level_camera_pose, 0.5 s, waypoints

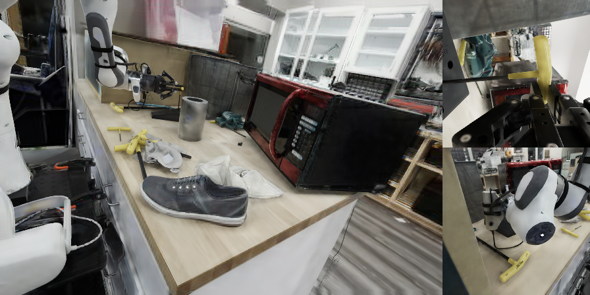R -165 158 1028, 97 -1 22, 2 -100 -10, 13. Camera 313, 7 38 92, 98 -19 0
R459539507597499522502400490013

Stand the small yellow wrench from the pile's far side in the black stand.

R459542507597500522502400491000
